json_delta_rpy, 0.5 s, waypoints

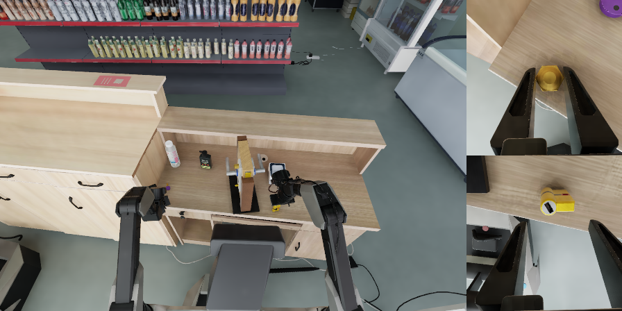R 430 -200 100, 25 4 -97, 16 -99 0, 49. L 477 403 21, 63 33 -71, 45 -89 -2, 21. Camera -59 5 1013, 65 1 -76, 1 -100 0

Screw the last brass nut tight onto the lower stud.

{"right": {"position": {"x": -0.1, "y": 0.0, "z": 0.0}}, "left": {"position": {"x": 6.1, "y": -53.4, "z": 51.7}, "rotation": {"roll": -14.6, "pitch": -1.7, "yaw": 1.7}, "grip": 0.00}}
